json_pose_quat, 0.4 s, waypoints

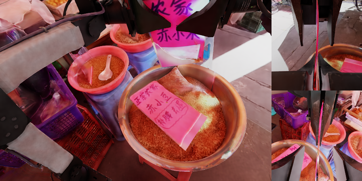R 418 86 859, -25 97 3, 95 24 20, 56. L 413 126 846, 19 -98 -1, -97 -18 -16, 2. Camera 67 -2 1057, 47 41 -78, 42 -88 -20
{"right": {"position": [0.418, 0.086, 0.859], "rotation": [0.520, -0.372, -0.591, -0.493], "gripper": 0.056}, "left": {"position": [0.413, 0.126, 0.846], "rotation": [0.402, 0.510, -0.496, 0.576], "gripper": 0.002}}

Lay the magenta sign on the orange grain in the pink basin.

{"right": {"position": [0.421, 0.085, 0.859], "rotation": [0.516, -0.381, -0.585, -0.496], "gripper": 0.057}, "left": {"position": [0.413, 0.132, 0.852], "rotation": [0.389, 0.506, -0.497, 0.588], "gripper": 0.000}}
